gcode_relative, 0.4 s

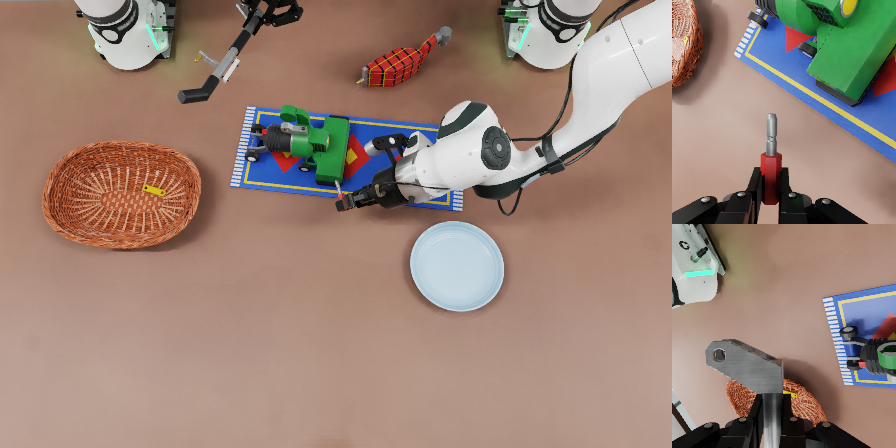R 183 -153 304, 15 -55 -82, 37 80 -47, 17. L 472 24 111, -5 -65 -76, -42 70 -58, 15. Camera 844 27 1039, -33 -2 -94, -2 100 -2

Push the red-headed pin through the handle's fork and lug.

T1 G91 G1 X25.9 Y23.6 Z-18.2 A2.9 B-14.2 C7.5 S0.0
T2 G91 G1 X-15.7 Y-37.0 Z2.9 A-6.0 B-5.1 C-5.0 S0.2
